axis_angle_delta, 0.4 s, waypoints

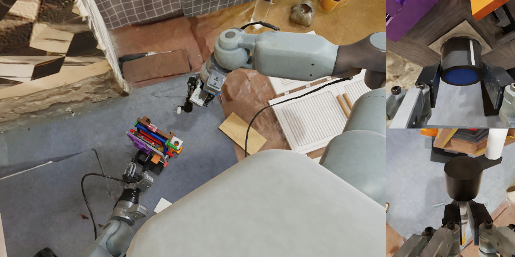R 429 -166 257, 10 40 -91, 76 56 33, 10. L 370 64 160, 70 -60 -38, -66 -34 -67, 43. Camera 98 18 1202, 25 -15 -96, -52 -85 0

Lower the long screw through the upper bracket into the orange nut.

right position: -4.7 5.6 7.2; rotation: 0.66 0.58 -0.48 28.2; gripper: 0.0
left position: 0.0 0.0 0.0; rotation: -0.60 0.25 0.76 0.1; gripper: 3.0
